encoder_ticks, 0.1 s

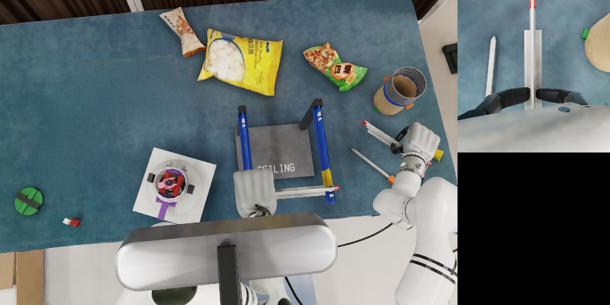R joints 58 -70 -22 -88 7 58 -6, 418 -499 54, 23 26 -94, 74 -67 -1, 5, tips 3 104 110, -12 113 143, -18 69 92, -34 75 80, -50 77 69. L joints -138 -88 -32 -100 -65 96 42, 295 -105 246, -1 -36 -93, 100 -3 0, 5, tips -3 102 110, 16 111 142, 21 69 88, 37 74 78, 53 78 69. Camera 199 -6 1119, 22 -3 -97, -11 -99 0
2704,1252,1802,1052,2122,2711,1984,5,3,104,110,-12,113,143,-18,69,92,-34,75,80,-50,77,69,481,1051,1685,908,1309,3140,2528,5,-3,102,110,16,111,142,21,69,88,37,74,78,53,78,69

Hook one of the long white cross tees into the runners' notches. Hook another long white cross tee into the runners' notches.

2704,1252,1802,1052,2122,2711,1984,0,3,104,111,-12,113,143,-18,69,92,-34,75,80,-50,77,69,467,1029,1688,932,1306,3146,2528,0,-3,102,110,16,111,142,20,69,88,37,74,78,53,78,69
